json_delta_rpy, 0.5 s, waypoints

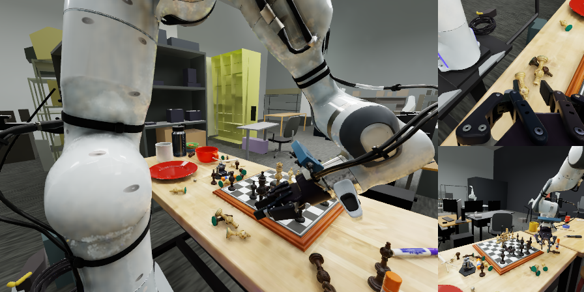R 304 -76 98, -47 68 -56, 83 55 -3, 38. Camera -39 -310 370, 64 73 -25, 75 -66 0

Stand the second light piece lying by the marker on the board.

{"arm": {"position": {"x": 2.1, "y": 2.4, "z": -29.8}, "rotation": {"roll": 0.8, "pitch": -0.8, "yaw": -1.2}}}
